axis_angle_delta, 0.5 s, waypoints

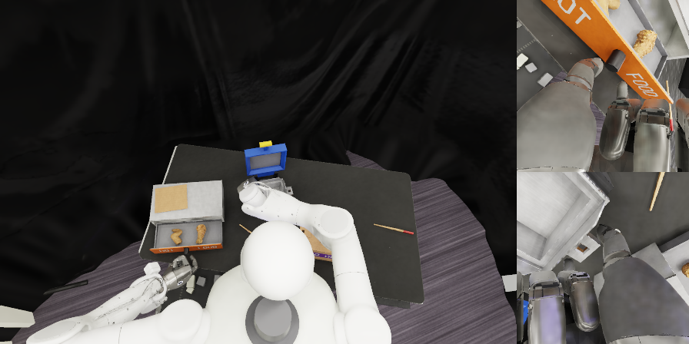R 516 81 84, 4 -17 -98, -98 -21 0, 55, tips -47 -66 205, -45 -133 203, -23 -72 106, -6 -78 95, 15 -80 89. L 254 334 67, 86 10 -50, 11 -99 0, 34, tips -46 77 199, -44 122 200, -18 76 104, 0 81 93, 21 83 87. Camera 10 32 1243, 48 1 -88, 2 -100 0

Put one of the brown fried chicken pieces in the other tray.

right position: -0.6 -0.8 6.1; rotation: 0.33 0.67 0.67 4.8; gripper: 5.7; thumb: 0.0 0.0 0.0; index: 0.0 0.0 0.0
left gripper: 3.7; thumb: 0.0 0.1 0.0; index: 0.0 -0.1 0.0; little: 0.0 0.0 0.0
